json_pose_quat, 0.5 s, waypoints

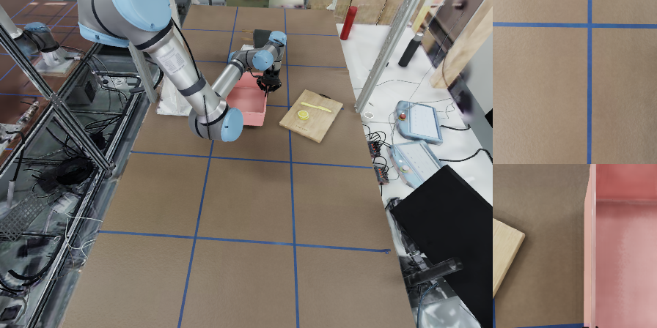R 464 -50 116, -9 0 -100, -100 4 9, 5. L 388 827 238, 2 -3 -100, 0 -100 3, 87. Camera 415 -1124 1006, -3 57 -82, 100 6 1
{"right": {"position": [0.464, -0.050, 0.116], "rotation": [0.033, 0.692, -0.721, -0.031], "gripper": 0.005}, "left": {"position": [0.388, 0.827, 0.238], "rotation": [0.017, 1.000, 0.000, 0.010], "gripper": 0.087}}

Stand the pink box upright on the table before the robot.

{"right": {"position": [0.461, -0.044, 0.115], "rotation": [0.033, 0.690, -0.723, -0.034], "gripper": 0.000}}
